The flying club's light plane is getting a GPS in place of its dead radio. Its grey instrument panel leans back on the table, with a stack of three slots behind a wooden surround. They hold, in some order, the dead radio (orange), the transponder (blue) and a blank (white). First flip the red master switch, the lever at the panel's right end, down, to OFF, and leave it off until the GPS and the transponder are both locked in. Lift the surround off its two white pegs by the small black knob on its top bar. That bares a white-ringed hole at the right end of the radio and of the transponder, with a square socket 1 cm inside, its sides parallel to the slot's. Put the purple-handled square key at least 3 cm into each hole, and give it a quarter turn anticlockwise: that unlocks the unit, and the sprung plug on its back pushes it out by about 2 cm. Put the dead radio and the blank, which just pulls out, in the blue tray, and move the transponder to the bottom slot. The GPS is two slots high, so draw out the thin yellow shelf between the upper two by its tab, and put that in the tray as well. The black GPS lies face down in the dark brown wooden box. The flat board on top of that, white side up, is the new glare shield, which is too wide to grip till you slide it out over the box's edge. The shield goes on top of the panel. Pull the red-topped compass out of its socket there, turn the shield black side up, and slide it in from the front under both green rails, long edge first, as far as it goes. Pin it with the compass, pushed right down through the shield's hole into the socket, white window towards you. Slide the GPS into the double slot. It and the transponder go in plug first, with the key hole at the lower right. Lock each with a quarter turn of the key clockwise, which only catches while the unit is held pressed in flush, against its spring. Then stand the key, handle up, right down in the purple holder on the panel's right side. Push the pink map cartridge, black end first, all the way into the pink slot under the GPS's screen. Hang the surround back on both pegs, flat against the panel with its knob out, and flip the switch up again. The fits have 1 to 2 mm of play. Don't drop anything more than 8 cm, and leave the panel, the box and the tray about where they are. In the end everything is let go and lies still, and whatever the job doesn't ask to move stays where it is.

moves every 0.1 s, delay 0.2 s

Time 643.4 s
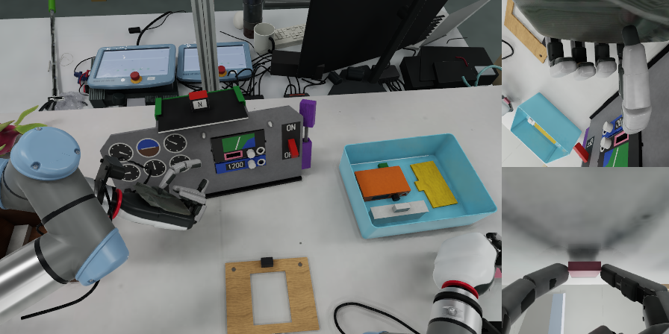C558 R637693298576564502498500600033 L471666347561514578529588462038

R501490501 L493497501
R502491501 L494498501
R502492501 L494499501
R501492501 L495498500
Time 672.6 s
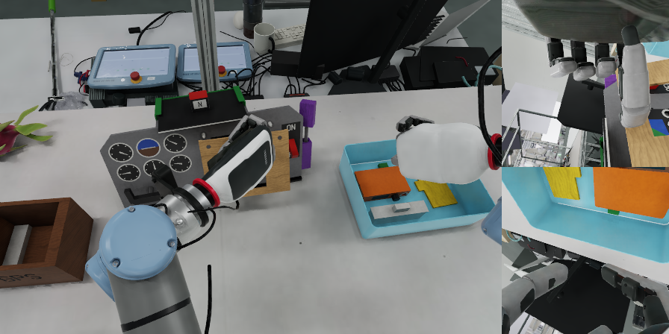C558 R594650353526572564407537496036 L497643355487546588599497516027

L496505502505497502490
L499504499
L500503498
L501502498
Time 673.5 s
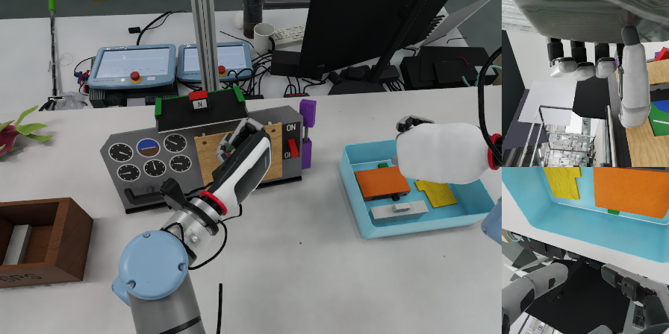C558 R594650353526572564407537496036 L495645359480534592598499522027

hold
L499502503
L499503506
L498504509500501499490
L498502510
L498501507
L497502506
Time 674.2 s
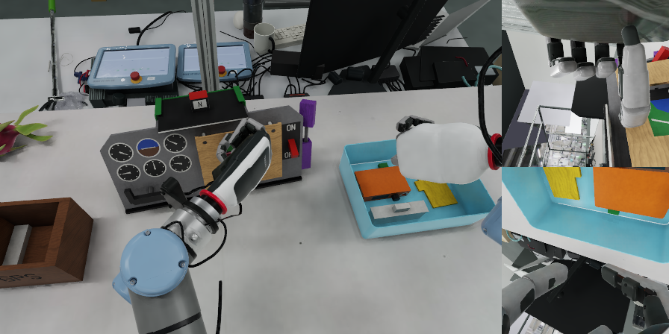C558 R594650353526572564407537496036 L495646360481534592598498521027

L498501506
L497502507
L498501506
L499500505
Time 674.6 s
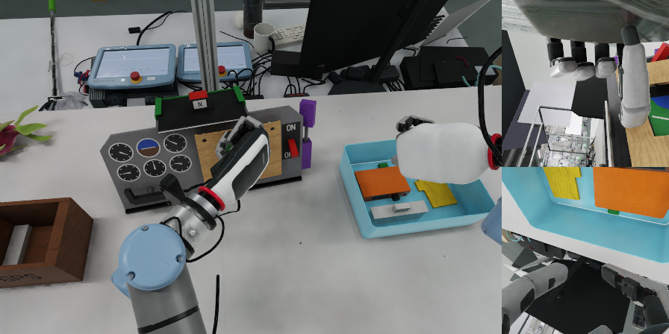C558 R594650353526572564407537496036 L494647362481534592598498521027

L499501505
L499500506
L499500506
L499500505
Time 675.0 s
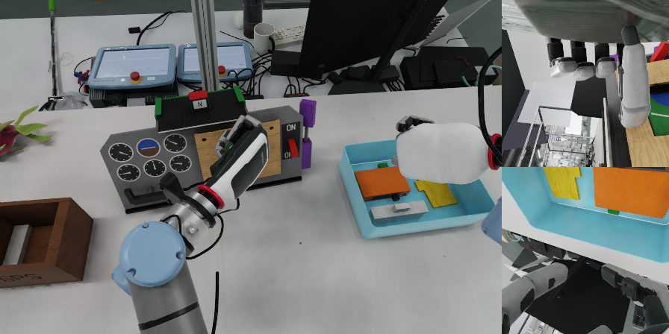C558 R594650353526572564407537496036 L494648363481534592598498521027

L499500505
L499500505
L499500505
L500500504
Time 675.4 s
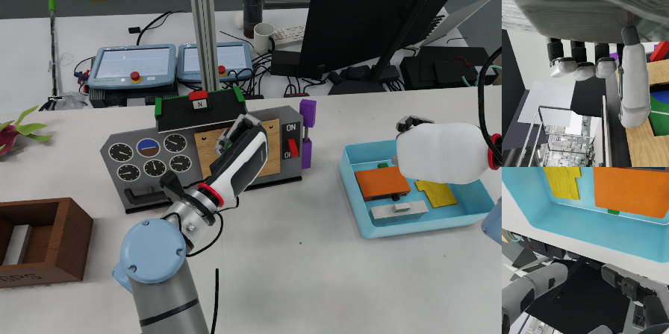C558 R594650353526572564407537496036 L494648364481534592598498521027

L499500504
L499500504
L499501504
L499501505
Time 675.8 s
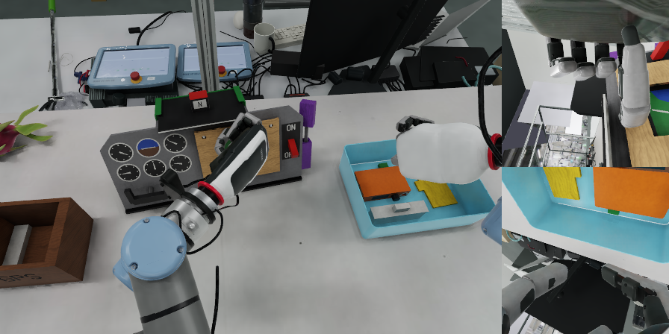C558 R594650353526572564407537496036 L494648365481534592598498521027

L499501505
L499501504
L499500503
L499500502
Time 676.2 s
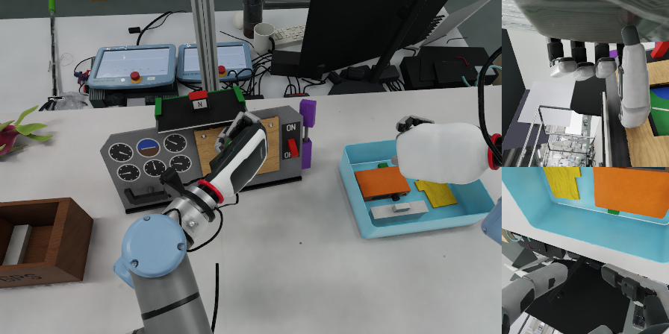C558 R594650353526572564407537496036 L494648366481534592598498521027

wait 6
L500500500500500500525
L500500500500500500525
L500500500500500500521
L500500500500500500506
L500500500500500500505
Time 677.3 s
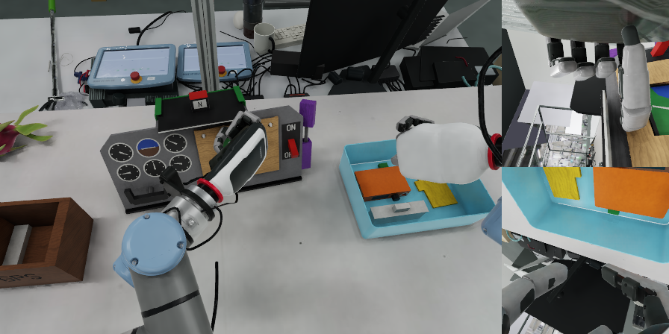C558 R594650353526572564407537496036 L493648366481534592598498521034

L500500500500500500505
L500500500500500500505
L500500500500500500505
L500500500500500500505
L500500500500500500505
L500500500500500500505
L511511488500498502505
L532536457499494507505
L552556424498491513505
L547550423498493513505
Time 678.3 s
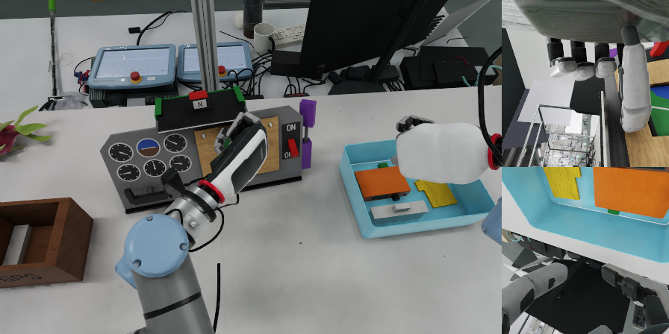C558 R594650353526572564407537496036 L494649366480534592598498521035

L526525455499496507505
L507507485500499502505
L502501498500500500505
L502501498
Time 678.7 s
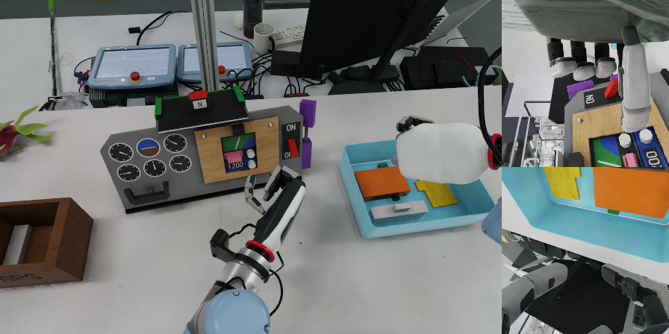C558 R594650353526572564407537496036 L508665344468532589595512530035

L502501498
L501501498
hold
hold
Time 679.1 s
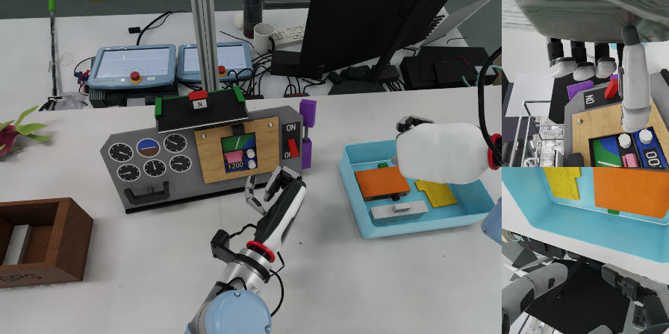C558 R594650353526572564407537496036 L509665343468532589595512530035

hold
L507503503500501499500
L524511510500503496500
L544520520500505493500
L555523527501506491500
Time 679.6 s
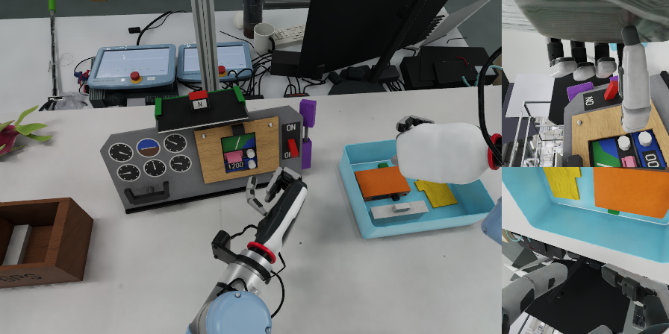C558 R594650353526572564407537496036 L511666343469533589595511529035

L552520526501506492500
L537512519501504494500
L518504510501502497500
L505499504
